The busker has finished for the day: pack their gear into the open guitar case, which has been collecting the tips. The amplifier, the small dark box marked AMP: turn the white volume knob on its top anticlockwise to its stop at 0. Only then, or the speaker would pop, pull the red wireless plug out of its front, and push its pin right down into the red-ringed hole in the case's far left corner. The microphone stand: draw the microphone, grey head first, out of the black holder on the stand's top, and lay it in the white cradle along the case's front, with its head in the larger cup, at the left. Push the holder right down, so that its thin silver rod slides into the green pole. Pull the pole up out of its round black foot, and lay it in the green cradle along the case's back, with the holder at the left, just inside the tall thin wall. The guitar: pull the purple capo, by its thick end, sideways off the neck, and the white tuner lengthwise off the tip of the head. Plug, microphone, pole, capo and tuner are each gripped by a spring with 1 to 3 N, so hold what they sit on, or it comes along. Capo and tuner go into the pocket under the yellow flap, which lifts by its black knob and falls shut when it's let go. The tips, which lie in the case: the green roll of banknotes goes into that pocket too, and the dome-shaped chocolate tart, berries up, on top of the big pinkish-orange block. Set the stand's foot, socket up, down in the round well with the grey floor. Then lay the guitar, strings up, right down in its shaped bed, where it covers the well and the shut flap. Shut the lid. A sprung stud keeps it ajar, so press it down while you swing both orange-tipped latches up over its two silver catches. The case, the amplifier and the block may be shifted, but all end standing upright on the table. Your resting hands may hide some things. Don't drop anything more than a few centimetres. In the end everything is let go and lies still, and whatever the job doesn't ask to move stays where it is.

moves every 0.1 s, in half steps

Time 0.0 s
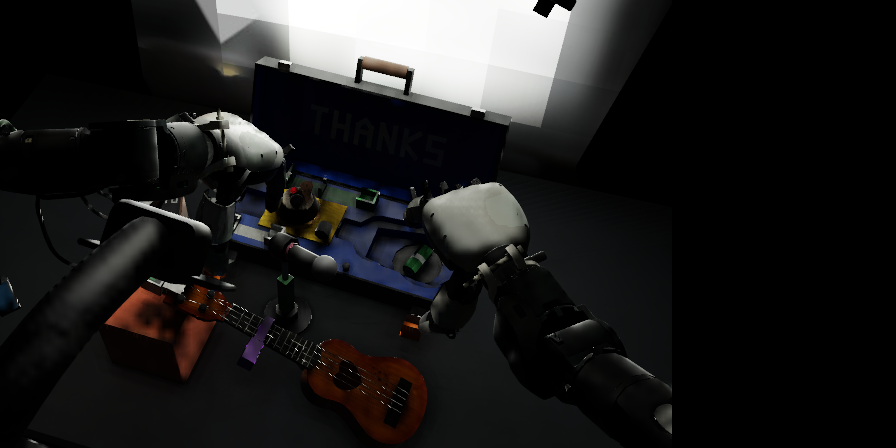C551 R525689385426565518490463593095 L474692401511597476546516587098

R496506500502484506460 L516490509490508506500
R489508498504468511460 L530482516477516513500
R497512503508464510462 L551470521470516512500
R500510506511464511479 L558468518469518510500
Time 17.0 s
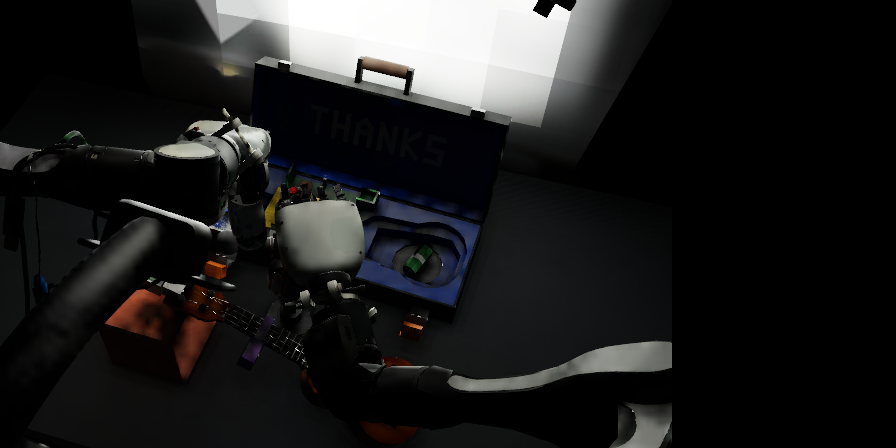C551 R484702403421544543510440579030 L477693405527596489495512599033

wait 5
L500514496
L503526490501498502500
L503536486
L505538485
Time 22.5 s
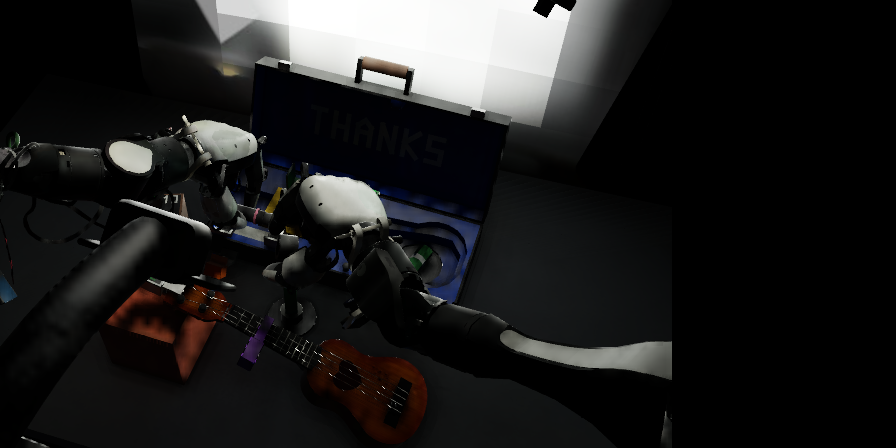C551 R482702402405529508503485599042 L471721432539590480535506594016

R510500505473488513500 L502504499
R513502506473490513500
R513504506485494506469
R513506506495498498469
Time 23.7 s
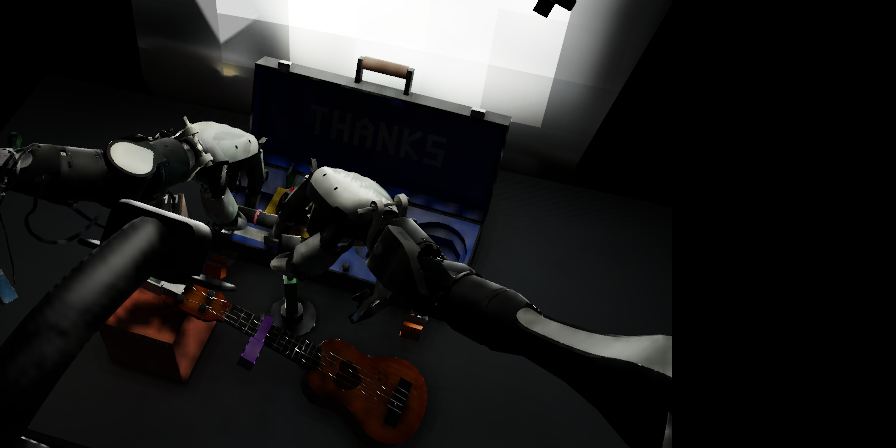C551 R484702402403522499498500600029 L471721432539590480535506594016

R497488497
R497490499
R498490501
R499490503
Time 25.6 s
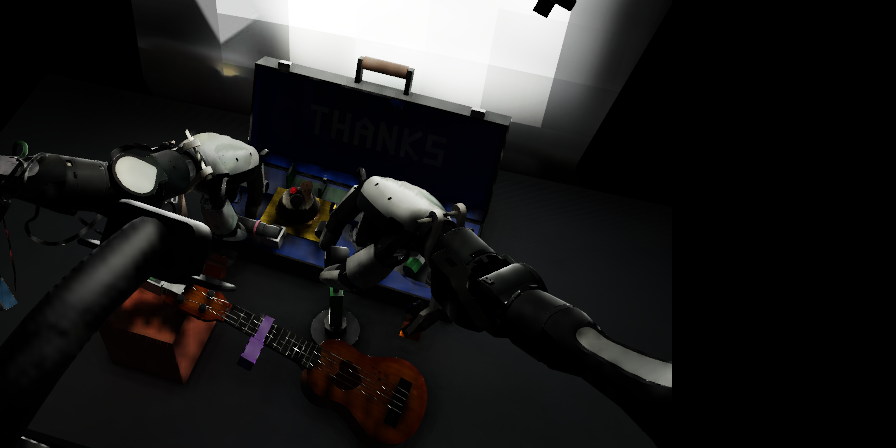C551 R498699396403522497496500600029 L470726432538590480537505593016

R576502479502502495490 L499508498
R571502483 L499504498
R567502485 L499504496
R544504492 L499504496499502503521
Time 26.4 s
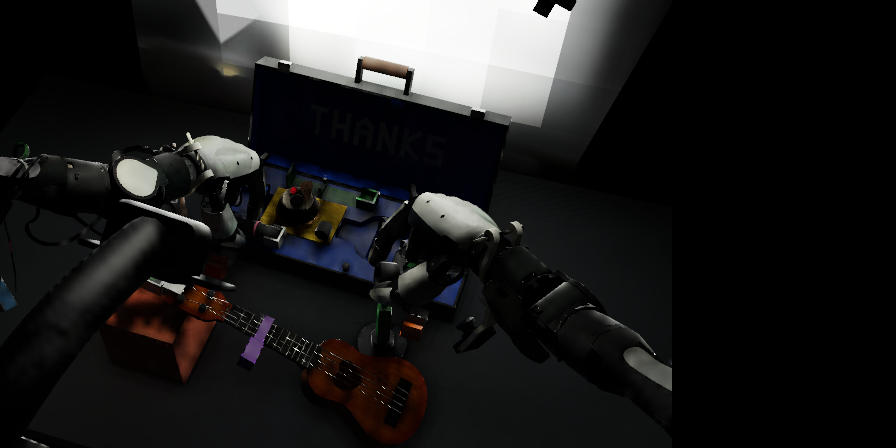C551 R513701392403524498497499600029 L470727431536591479539506592027

R501530502 L501448502500498500505
R502536499 L505430502500498496505
R501540497 L503432503500496494500
R502536495496498495490 L501454504500496494500
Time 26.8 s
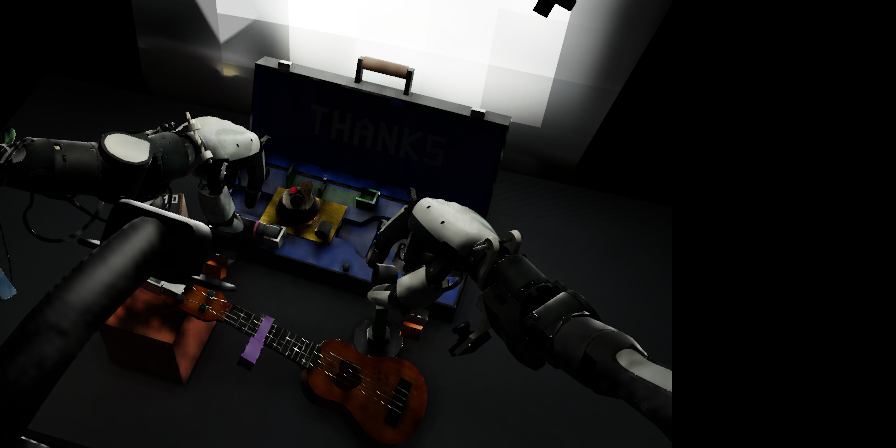C551 R512704393402521499498497600029 L470718431535591479539506592027

R502538495496498495490 L500476504498496494500
R502542495496498495490 L499490503
R502536495496498495490 L499496503
R503536492495498493490 L499496503
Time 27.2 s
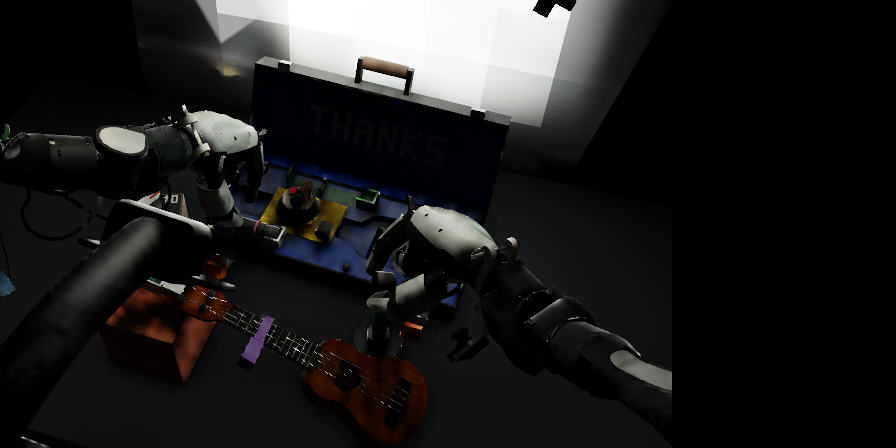C551 R512707393402521498497497600029 L470716431536591479538506592028

R505536492495500493490 L499496503
R505538492495500493490 L499496503
R506536489493498492490
R508536486492498490490
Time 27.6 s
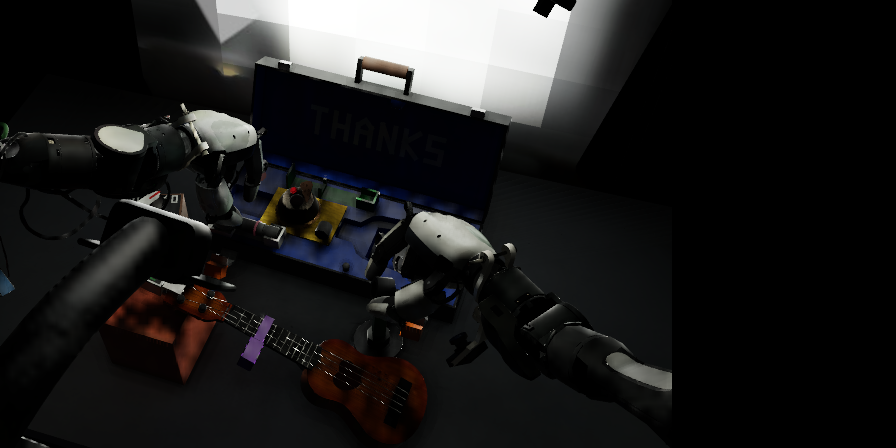C551 R512710393402522498497497600029 L470716431537591479538506592028

R509536486491498488490
R511538485491498488490
R510532487492498490490
R510528487495500491490
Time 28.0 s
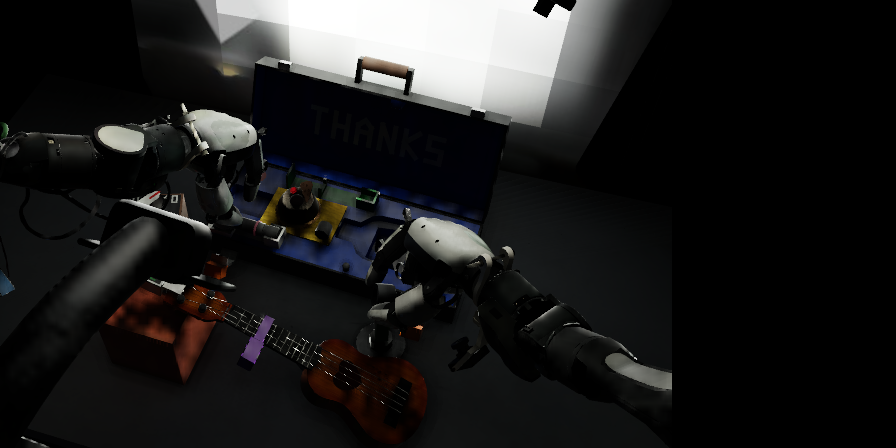C551 R512712392403524497496499600029 L470716431537591479538506592028

R509524490495500491490
R507522491495500493490
R507520491495500493490
R507520491495500493490
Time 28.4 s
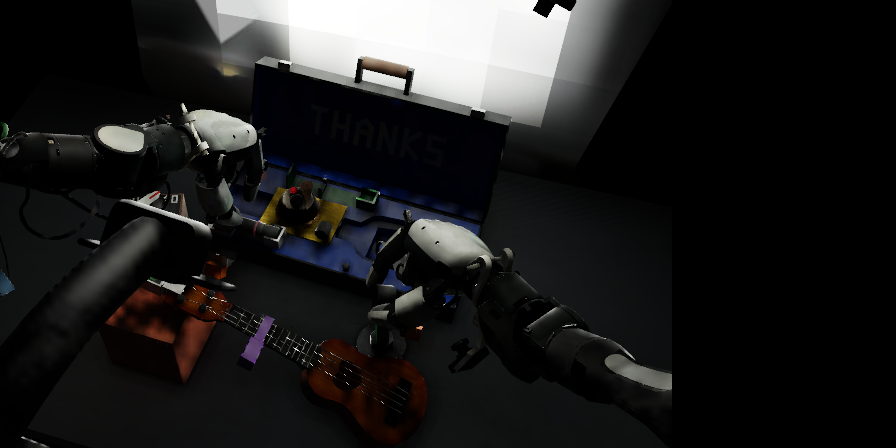C551 R512712392403525497497499600029 L470716431537591479538506592028

R507518491495498493490
R508518493495498493490
R508516493496500495490
R506516493496500495490
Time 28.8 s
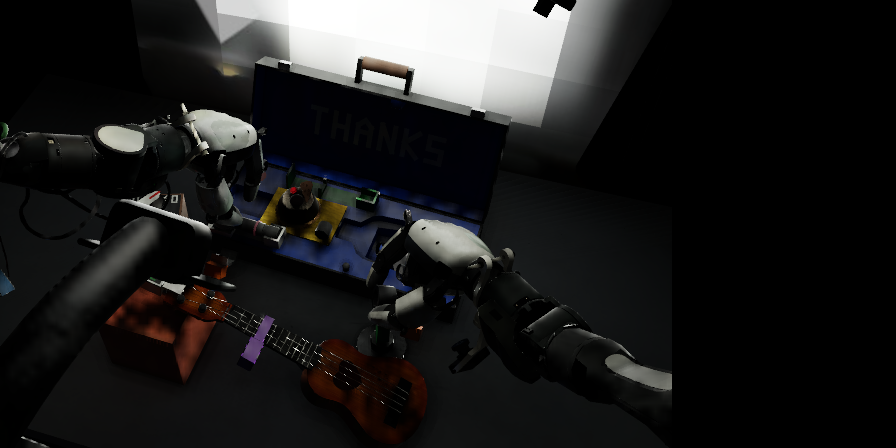C551 R513712392403524497497499600029 L470716431537591479538506592028

R506516493496500495490
R506516493496500495490
R506516493496500495490
R503508497499498496490 L490482480506500510511
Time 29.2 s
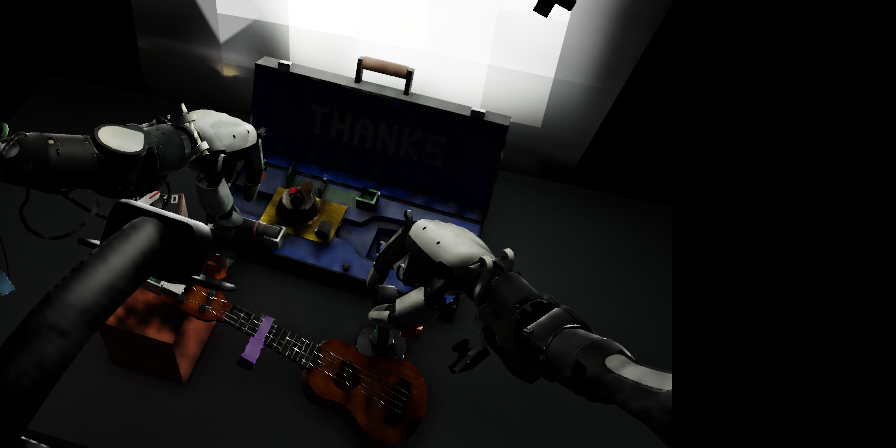C551 R513712392403524497497500600029 L470716431535592480538506592028

R500498500502498499490 L480464460513500523511
R500500500500500500526 L482450443513500523509
R500502500499500498526 L483448438512498519507
R500500500500500500520 L480452441512498519505
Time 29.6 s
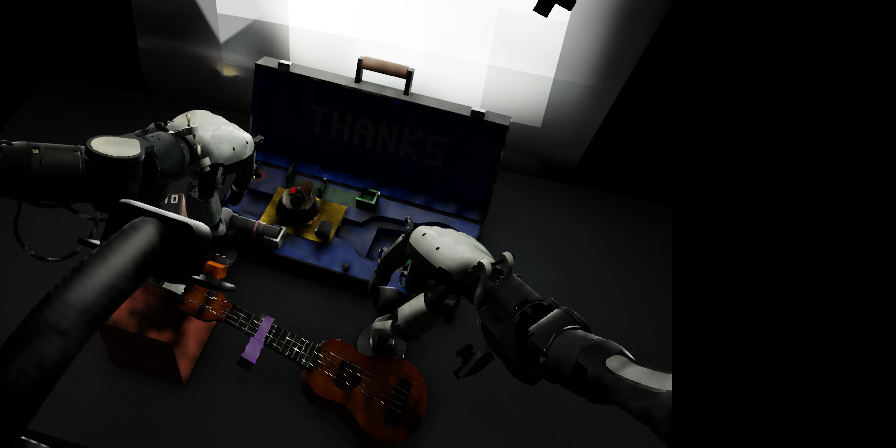C551 R514715390404528496496502600040 L466708421519598489538503592034

R494486507504500505512 L475456441512500519505
R493482509505500507508 L472458440511500517500
R493482509505502507506 L469460437511500517500
R496488506503500503505 L480474459506500510500
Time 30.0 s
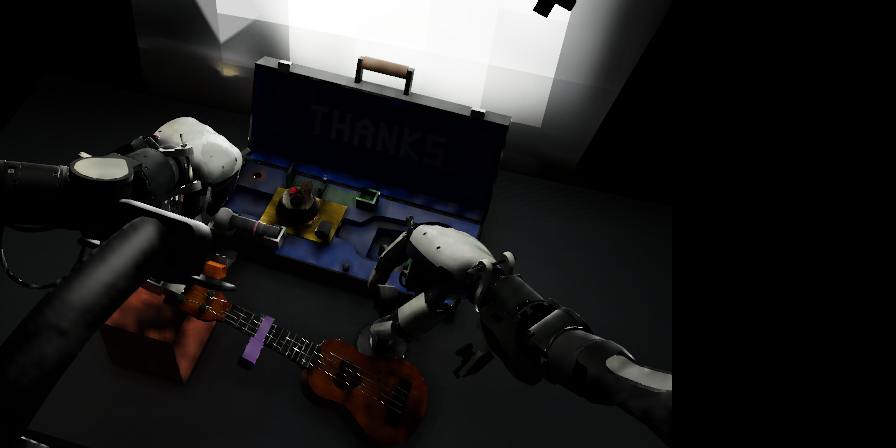C551 R514714391404527496496501600045 L461701411507600496538501592034

R506484504501500504505 L473484459505500509500
R519482505501500502505 L460488451507498512500
R530484506 L449488440508500516500
R528488506 L467492459506500510500
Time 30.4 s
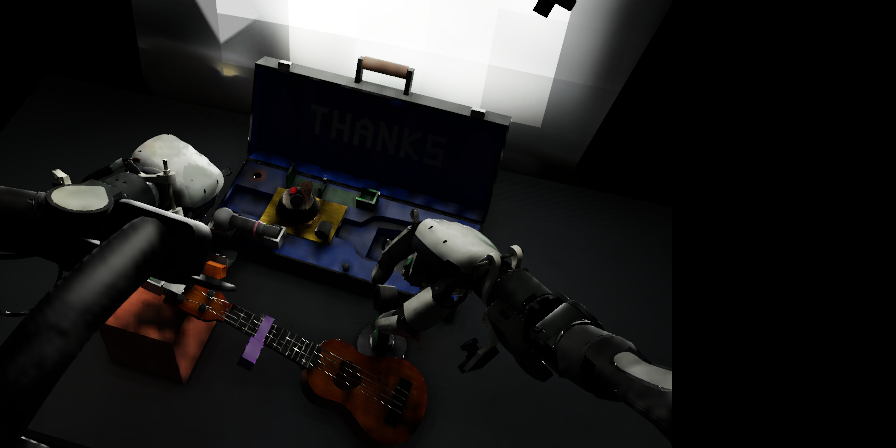C551 R515712391403525495495501600046 L454698401499600500538500592035

R530476501499504492500 L465510464505500509500
R532460494496504489500 L457526461506500510500
R520438486495506481500 L464524469502500510500
R503428480494510472500 L482514486498500507500
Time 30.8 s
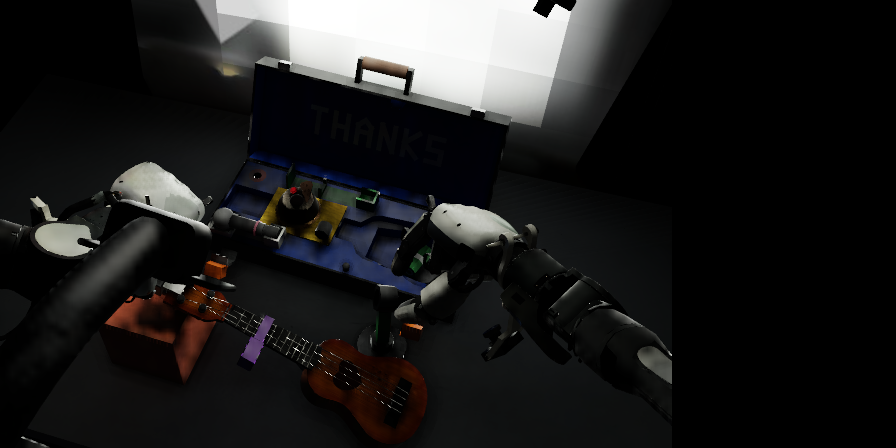C551 R520704390407536497498504600046 L449701395495600502538500592035

R491434476493510477500 L494502500
R472452461495508476500 L497500503
R462470451495508470500
R457476455495506476500
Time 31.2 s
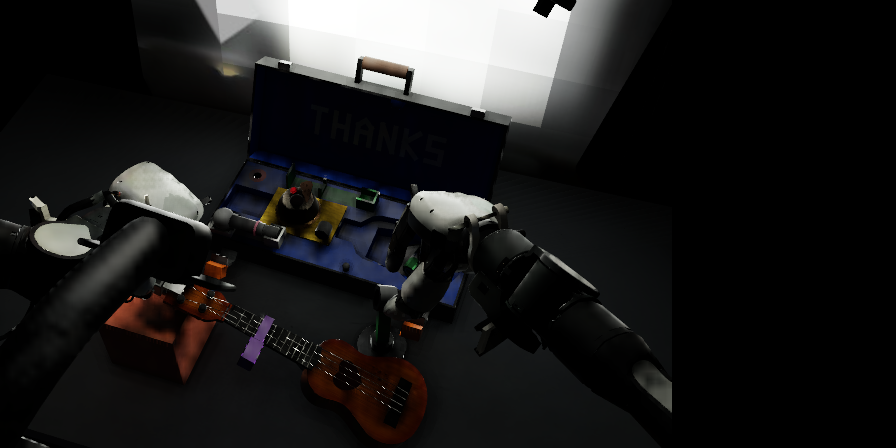C551 R516695384415552501506507600046 L449701395494600502538500592035

R450494453497502475540
R446514448495502470540
R454516458495500476539
R444522455496496478525
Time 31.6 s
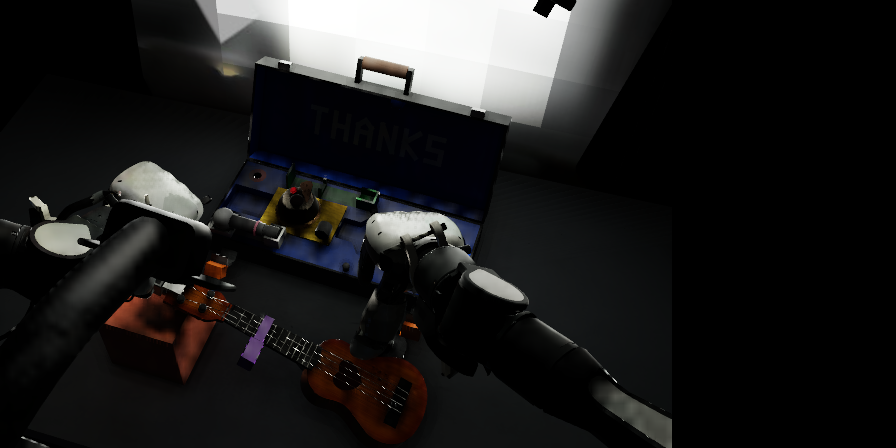C551 R508697377425566502509508599081 L448701395494600503538500593035

R446530454497498471516
R454530458496498474510
R459544460495500476507
R473562468498506473505
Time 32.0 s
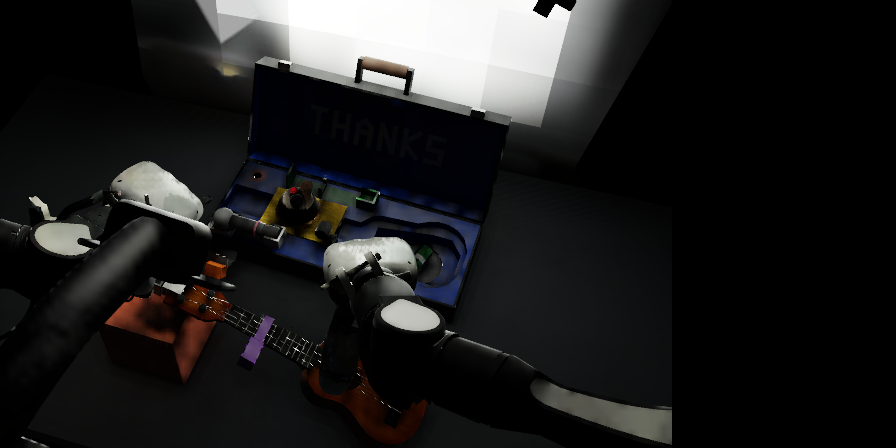C551 R502704371439579504514506599090 L448701395494600503538500593035

R480558471495506476500
R492548486499510481500
R508540505504516483500
R518540508502518482500
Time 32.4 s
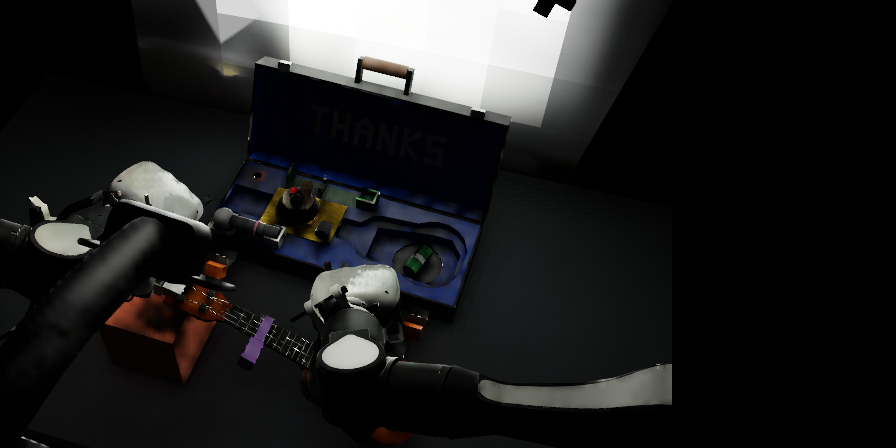C551 R503712369451587509523503597090 L448701395494600503538500593035

R512526504500510489500
R506520504502506495500
R506522504500506496500
R507524502500506494500
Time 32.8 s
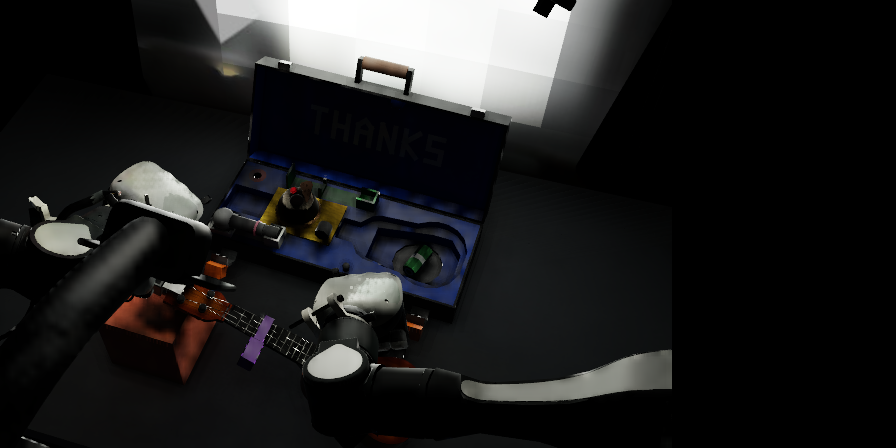C551 R505716371456589513528500596090 L448701395494600503538500593035

R505520502500506496500
R505518502
R505516502501504497500
R505516502500504496500
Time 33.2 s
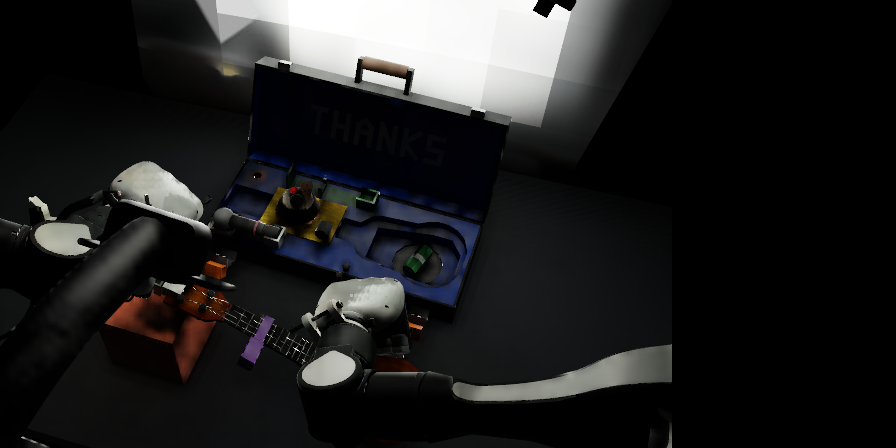C551 R506719371458590515531498595090 L448701395494600503538500593035

R504516500500504496500
R502510499
R502506499
hold
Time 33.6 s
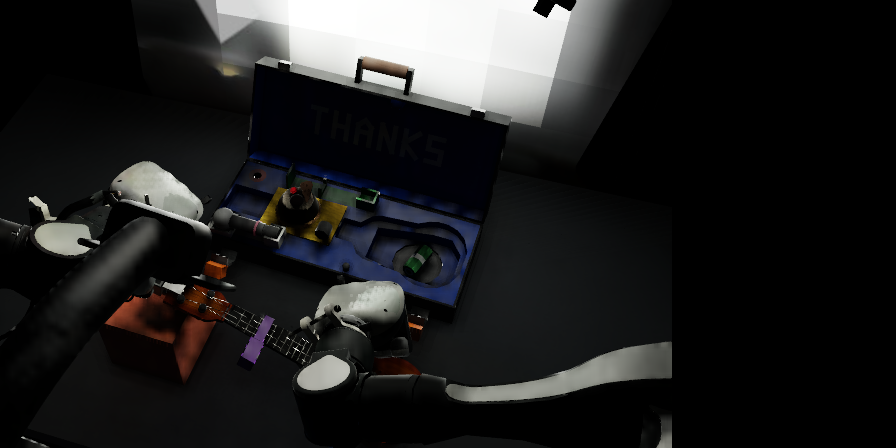C551 R506721371460590516532497595090 L448701395494600503538500593035

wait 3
R497516499 L498514501
R496532500 L498530501500502500500
R497542499 L494540502
R500542500498500501500 L492542501
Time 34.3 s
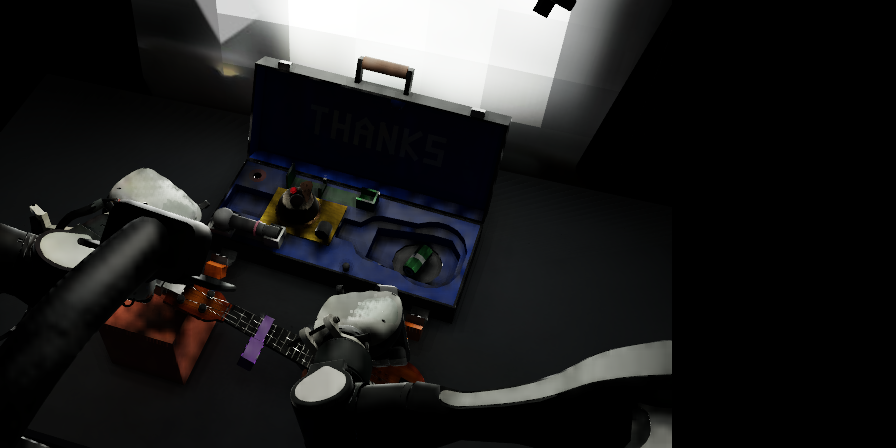C551 R506726372459590516533497595090 L448705396495600503537499593035

R501524502498500501475 L495526498
R500510500498498501475 L497512497
R498502501500500500481 L501504497
R498500501500500500488
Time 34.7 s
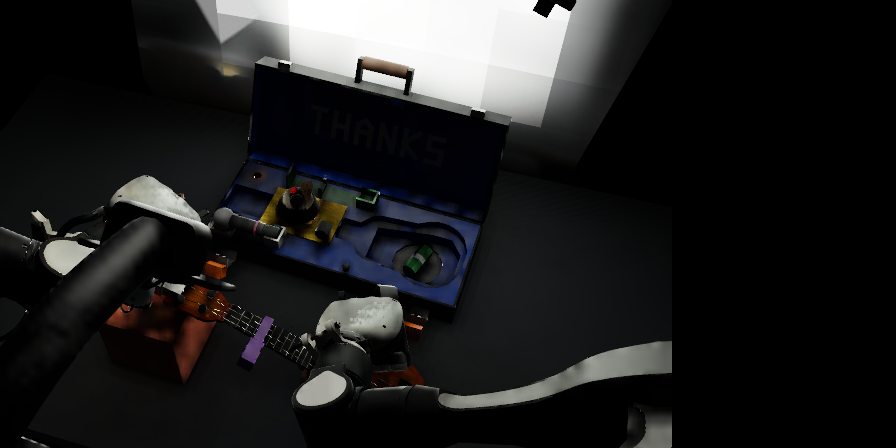C551 R506728372460590516533498594081 L447708396493600503538499593035

R498500501500498500488
R498500501500498500488
L502500499500500500471
L502500499500500500471
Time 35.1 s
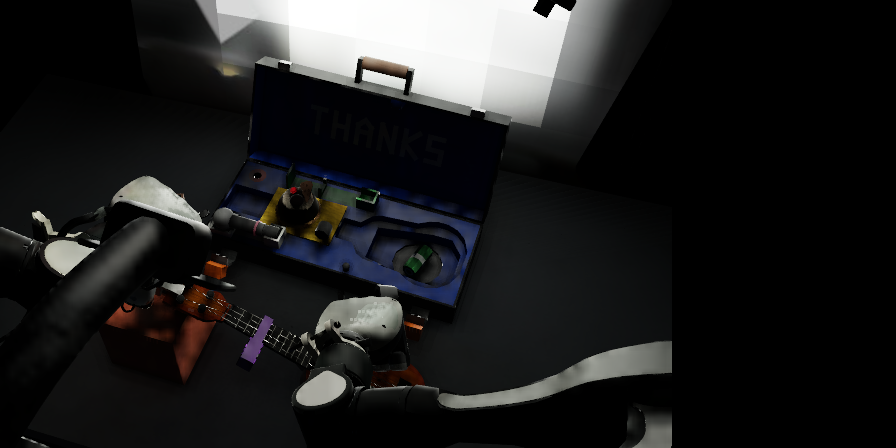C551 R506728372459590516532498595081 L447708396494600503538500593030

L500500500500500500481
L500500500500500500491
L500500500500500500491
L500500500500500500491
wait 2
L489496504
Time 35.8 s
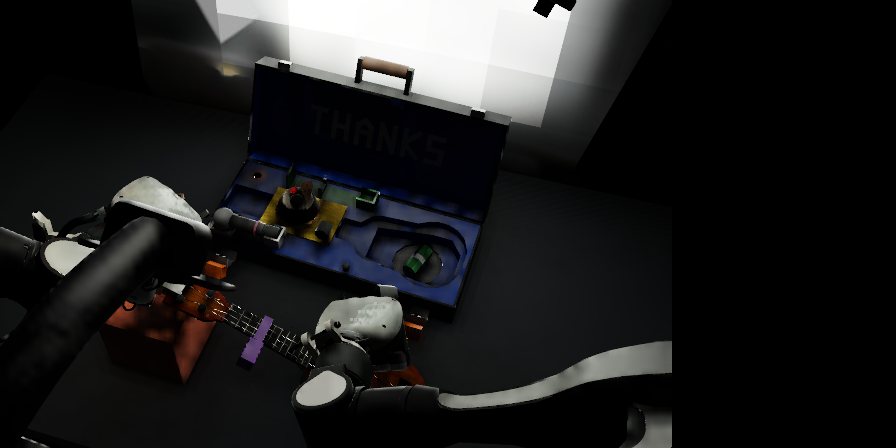C551 R506728372459590516532498595081 L447708396494600503538500592020

L479492508
L474490510
L478492509
R504500499 L478492511
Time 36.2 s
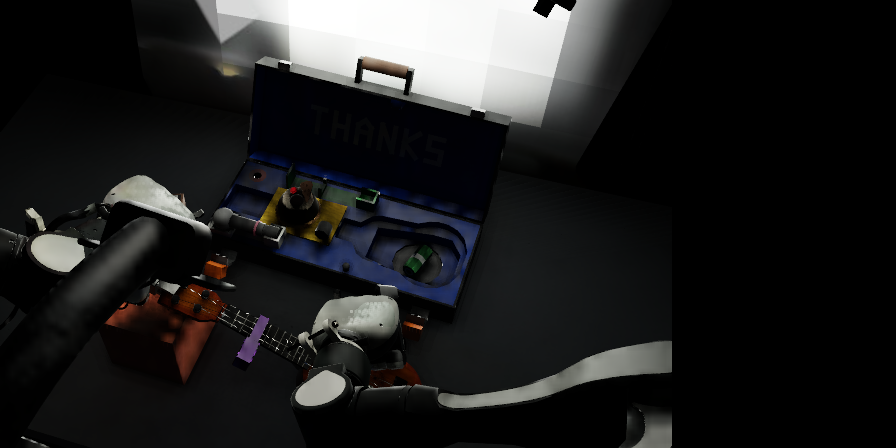C551 R505728372458590516531498595081 L446707396495600501540501592020

R506500500 L475492514
R506500498 L474490516
R506502498 L470490518505496502490
R506502498 L469490519506494504490
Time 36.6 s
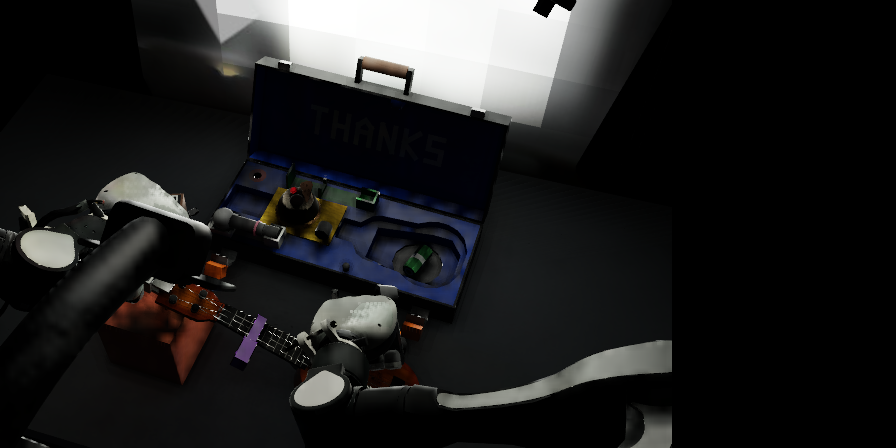C551 R504728372458589516531498595081 L444707396496600500541501591020

R506502500 L470492518506496504490
R506502500 L480494514503496503490
R506502500 L482494514504496505490
R506502500 L485494512503496503490
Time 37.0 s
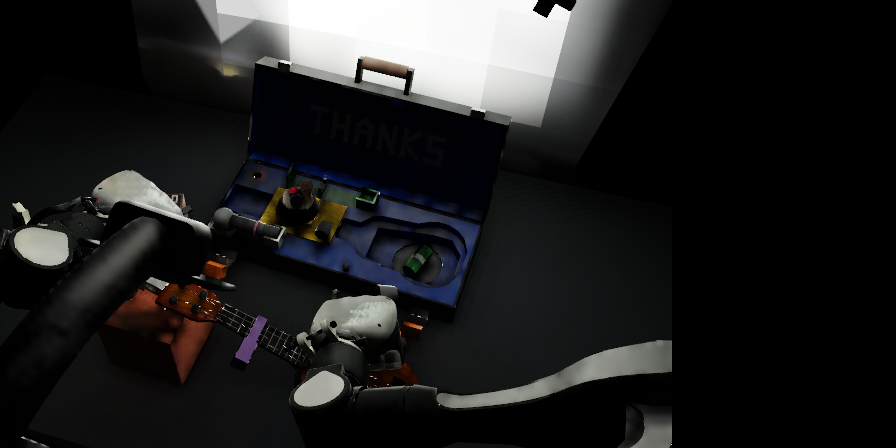C551 R504728372458589515531498595081 L442706397496600501541501591020

R506500500 L485494512503494503490
R504500500 L485496512503494503490
R504500500 L489496511
R496500501
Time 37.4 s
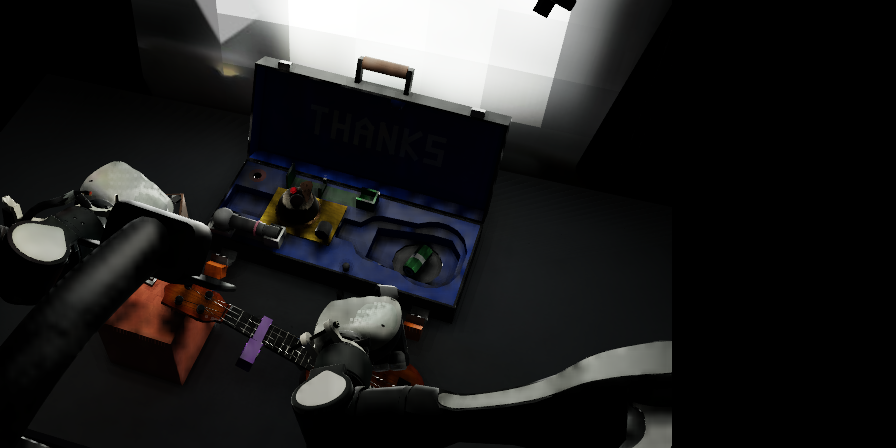C551 R506728372459590516532498595081 L439705400493600504537499593020

R494500500 L508502493
R494500500 L508502493
R494500500 L504502494
R494498500 L503502497
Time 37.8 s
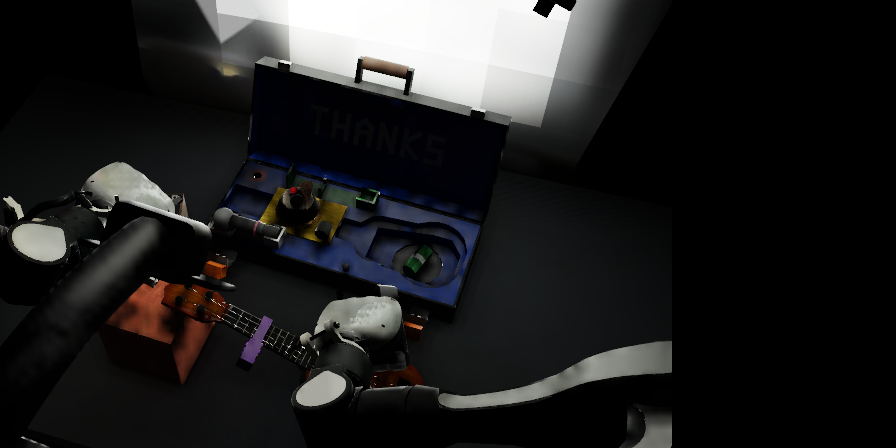C551 R506728372459590516532498595081 L439705399494600503537499593020

R496498500
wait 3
R499490496500502500490 L507474506502502499490
R501482491 L515450511501506497490
R495488481500506500490 L535442525502516484490
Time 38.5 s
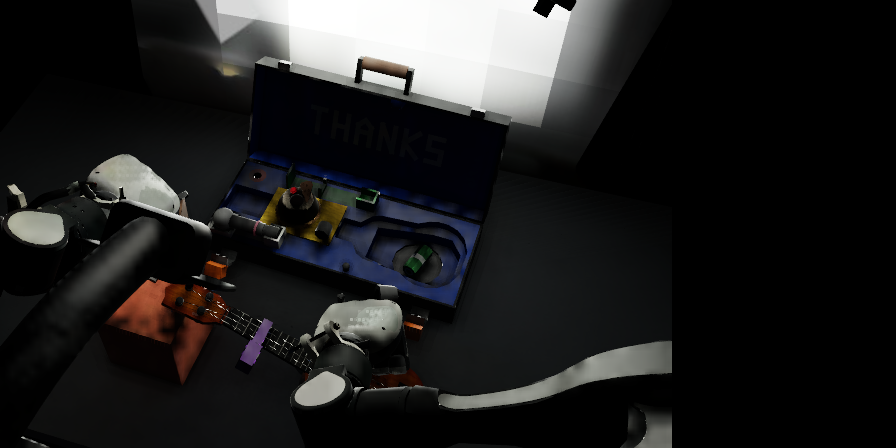C551 R506728370460590515534499594081 L442701400494600503542500591020

R487492477500506500490 L544448537503524475490
R484496476503506501490 L548472535504532481490
R479496474503504501490 L548490531502534489490
R486502482 L551510517498538494490
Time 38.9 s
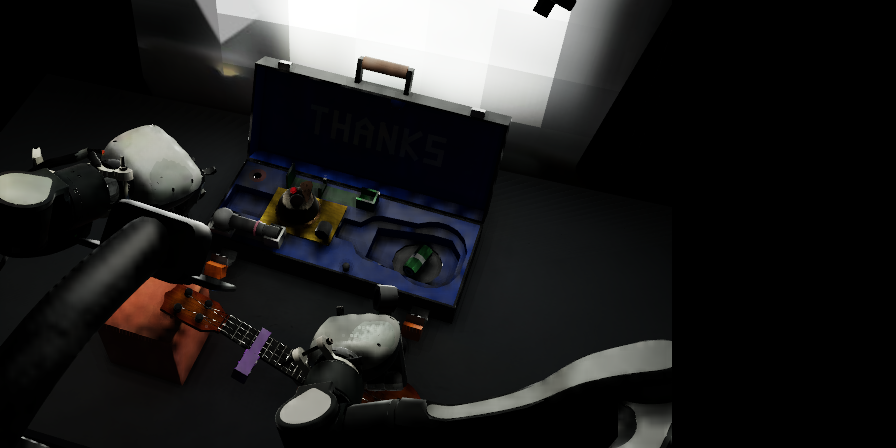C551 R504728365461590517538499593081 L452696405506600504561494579020

R487508490503502501490 L558524506493542498490
R492506497 L555534498492542501490
L554540494489540500490
L551544493490542502490
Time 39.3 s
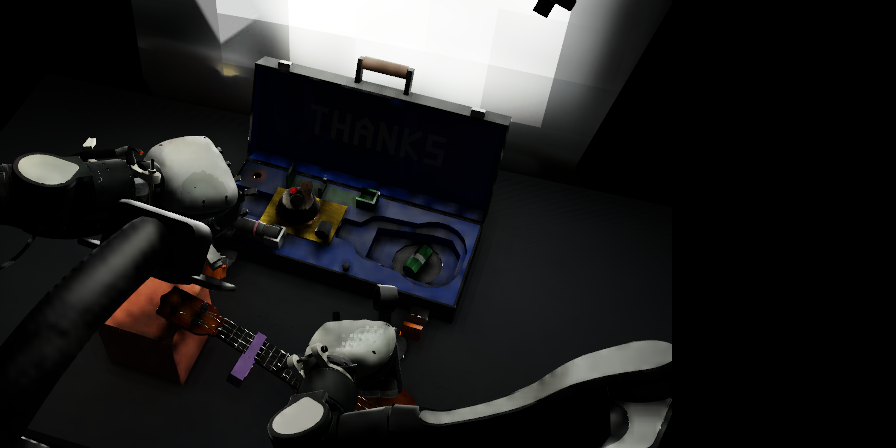C551 R503728364461590518539498592081 L462702405505600498581497559020

L552544495492542501490
L557546491489540500490
L557546491489540500490
L560550490489542500490
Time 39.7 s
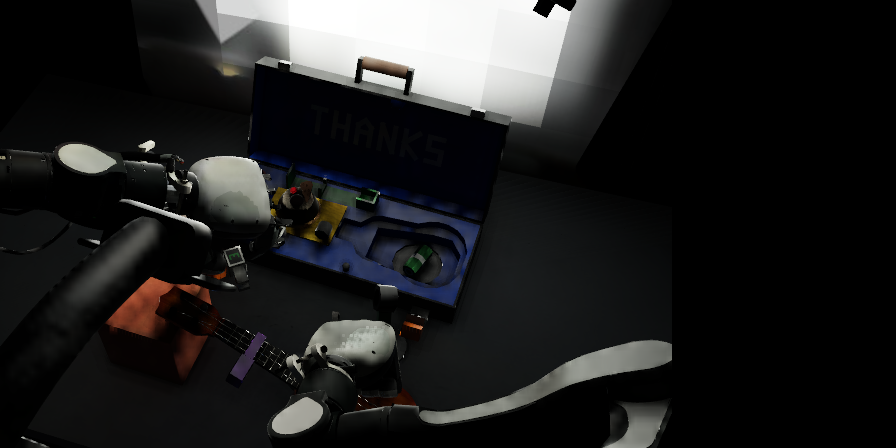C551 R503728364461590518539498592081 L472710404504599489593500536020

L561552491492542501490
L563554491492540501490
L566554487491540499490
L550540489493528498490
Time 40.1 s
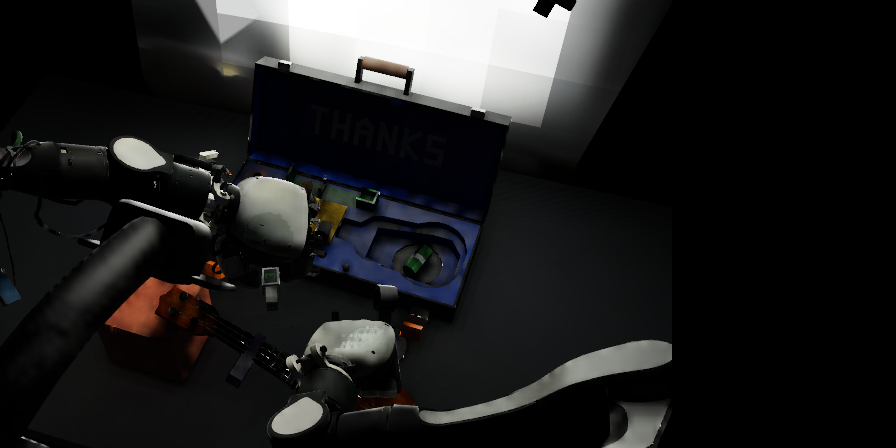C551 R503728364461590518539498592081 L482719403501599484599501511020

L545542489492524501490
L541544490492524501490
L540546493494522502490
L531534492496516501490
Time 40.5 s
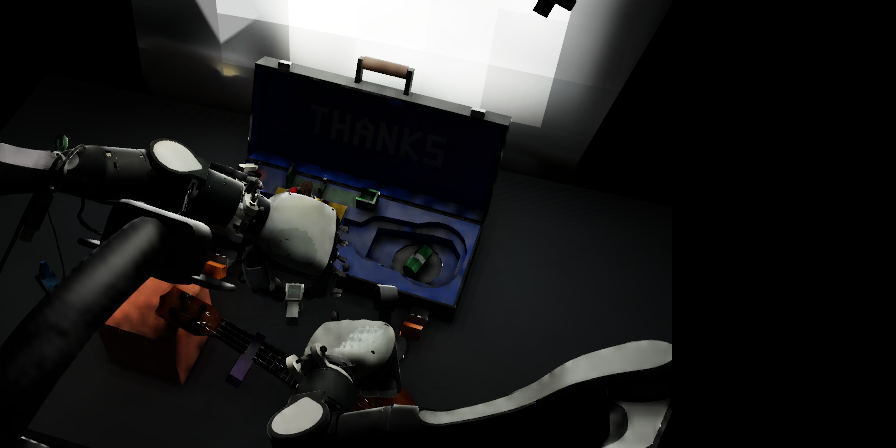C551 R503728364461590518538498592081 L489726402498598480600502497020

L522530491496510500490
L513530495
L506528498
L503524497
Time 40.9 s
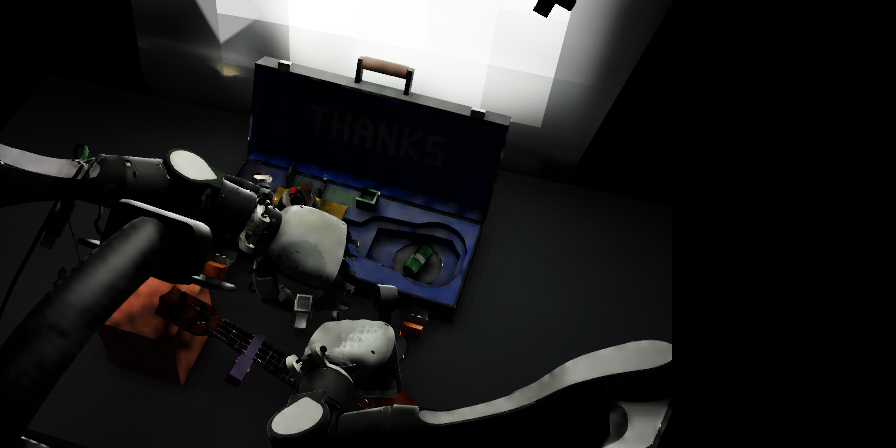C551 R503728364460590518538498592081 L491732401497598480600502494020

L503518497498502501490
L501516497
L501514497
L499516498
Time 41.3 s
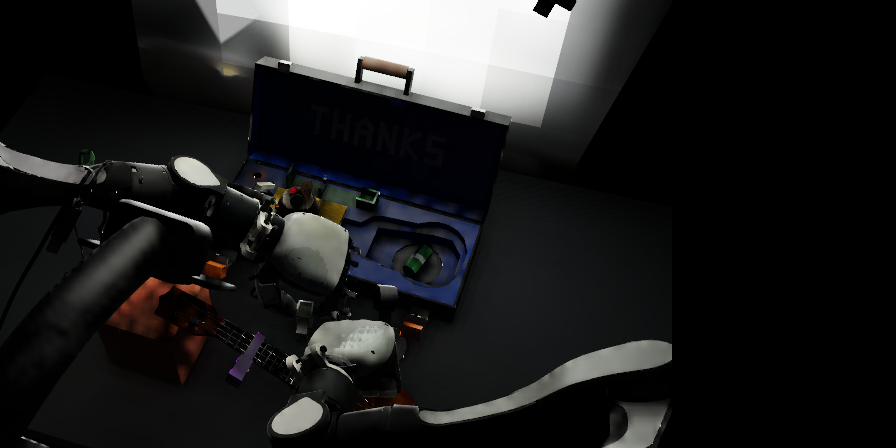C551 R503728364460590518538498592081 L492734401496598479600502493020

L499514498
L500510500
L500504500
hold
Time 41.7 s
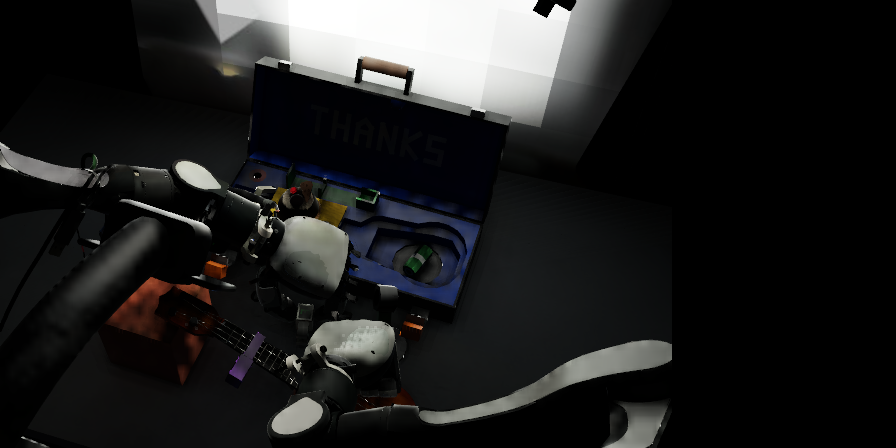C551 R503728364460590518538498592081 L492736401496598479600502493020

hold
hold
L500500500500502500519
R499500498 L500500500500502500519
R499500498500500500517 L500500500500500500512
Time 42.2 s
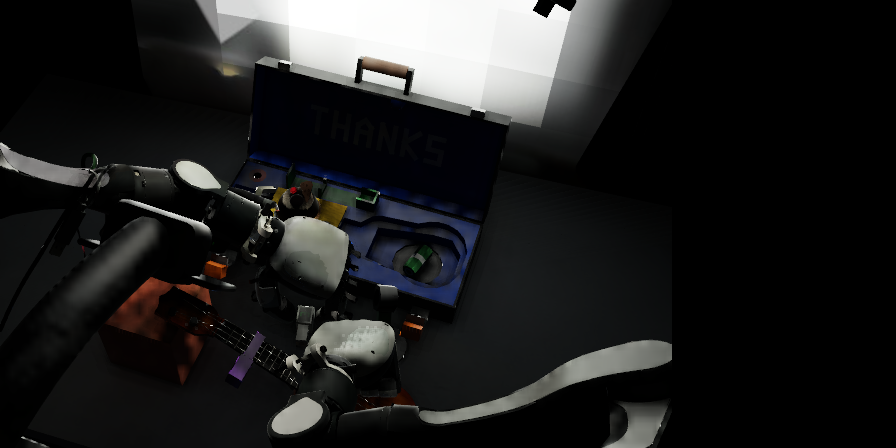C551 R503728364460590518538498592081 L492736401496598479600502492025

R498500501500500500517 L500500500500500500509
R500500500500500500512 L500500500500500500507
R501502497498500501508 L500500500500500500506
R501500497500500500506 L500500500500500500505
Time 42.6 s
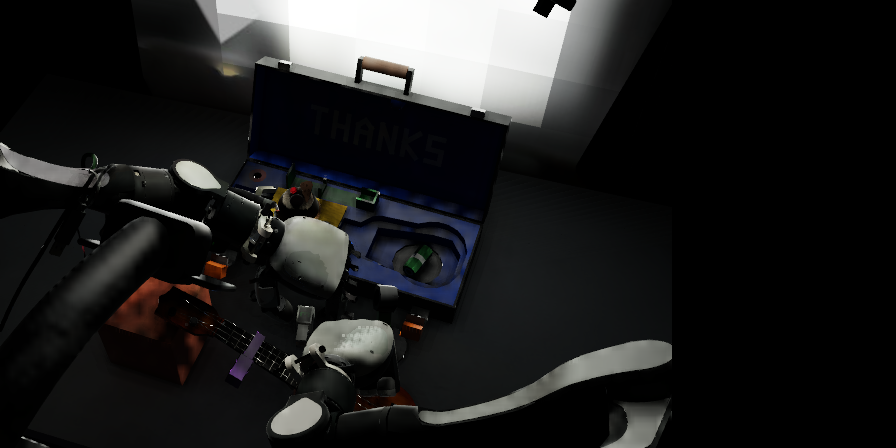C551 R503728364460590518538498593089 L492736401496598479600502492029

R500500500500500500505 L500500500500500500505
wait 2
L499482503
L499462503
R504474500 L499442513
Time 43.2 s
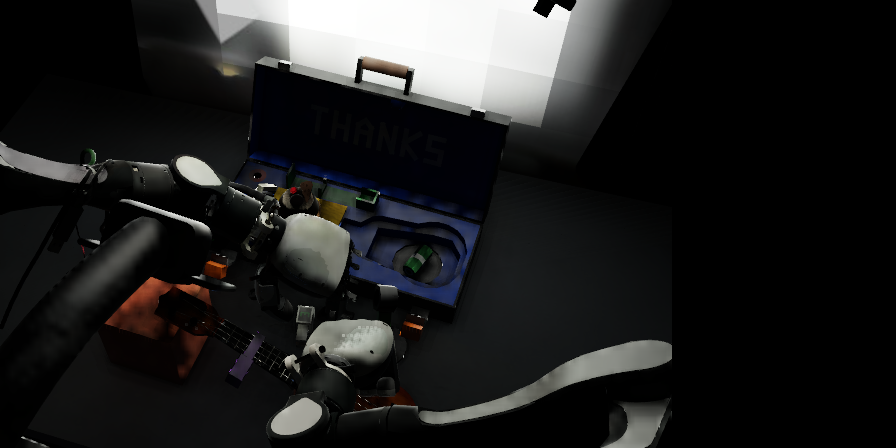C551 R503728364460590518538499592090 L492732400496597477600503492030

R509448501499502498500 L497432527
R508430503504498499500 L493428565506490500540
R506430504504494499500 L490430596508480499540
R513444501503484497500 L490442601510474498533
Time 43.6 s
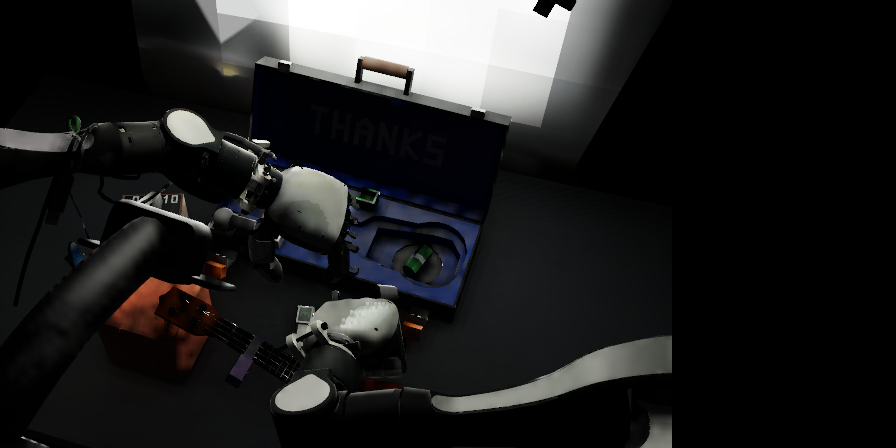C551 R504717364462591517535498594090 L491720410497598478600503499055

R519454504504478494500 L488452592510472498521
R527462503504476494500 L492460578508472499513
R534460504503474492460 L492462574508470499509
R543458507505470490460 L494462573510466498507
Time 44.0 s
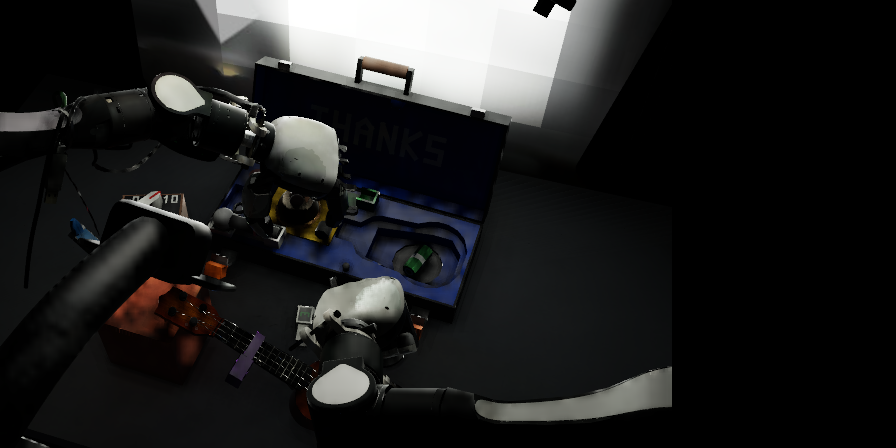C551 R508709365464593511516495599074 L490713424501598482598502519067

R534468506506480493460 L494472556508474499505
R542468508506478493466 L493474554508474499505
R547464512505468490478 L493472559508468499505
R561464526506466489489 L496492562508478499500
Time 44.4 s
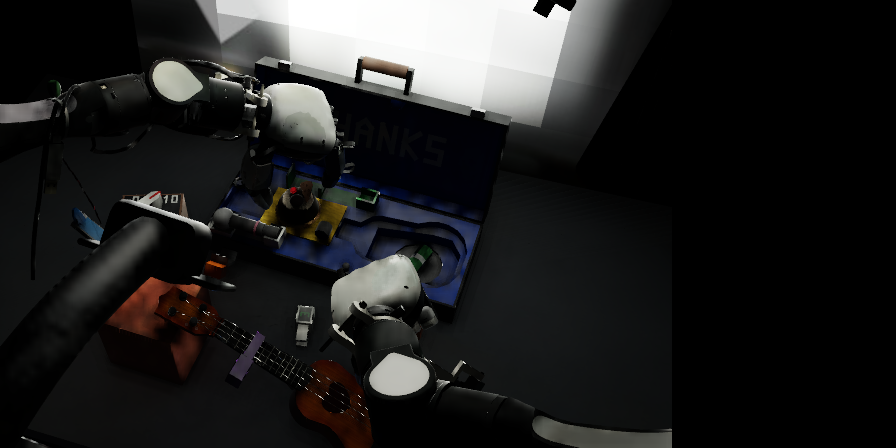C551 R515703367468594506494491599033 L489708435505599487593501538068

R570472537506468489500 L498514556506492500500
R568488549506468487500 L499520530
R562496555506468489500 L504514505
R551510560505468490500 L507504495
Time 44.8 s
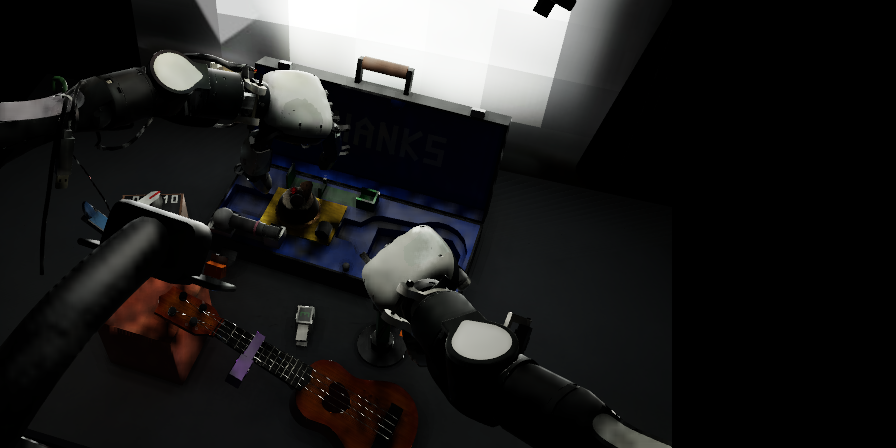C551 R525701376474597503469489595032 L488710441505599489591500541068

R542516565504466488500 L505502496
R537526567504464488500
R523534566503462490500
R523536566504462488500
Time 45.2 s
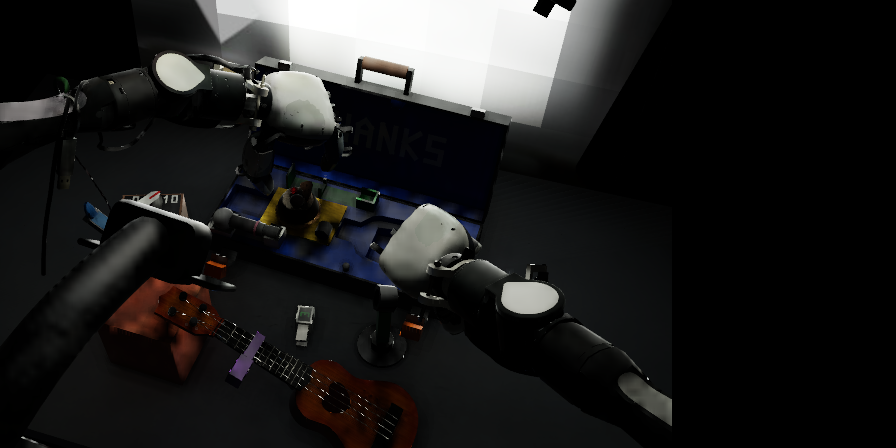C551 R531705388484599501445490583032 L488710441505599489591500541068

R525536570505462490500
R517524545500478496500
R520524546502478493500
R520526557503470490500
